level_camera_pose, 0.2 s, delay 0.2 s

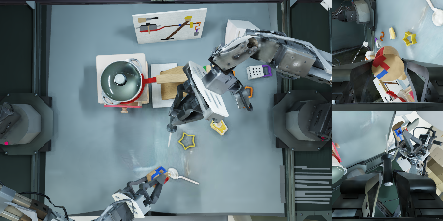R 25 545 9, -55 57 -61, 22 -60 -77, 15. L -15 658 -147, 72 52 46, -52 84 -15, 44. Camera 848, 1 100 5, 100 -1 0
R506636252445557439522440423015 L496664213572552546448584485044

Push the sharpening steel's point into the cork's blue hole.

R503635248445552435522434428000 L496664213572552546448584485000
